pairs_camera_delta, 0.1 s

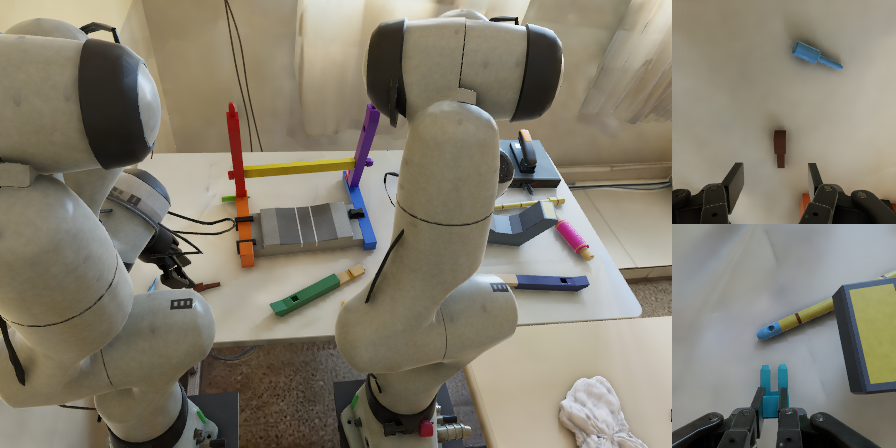R 260 -2 1191, -7 30 95, 97 25 -1, 14. L -318 107 1025, 29 54 79, -36 -71 61, 58. Camera 922, 7 -67 -74

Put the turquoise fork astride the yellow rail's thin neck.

R: position x=-11 y=-18 z=-11 rotation rx=-1.2 ry=-2.5 rz=+5.5 grip=-14 | L: position x=+0 y=+0 z=+0 grip=+1
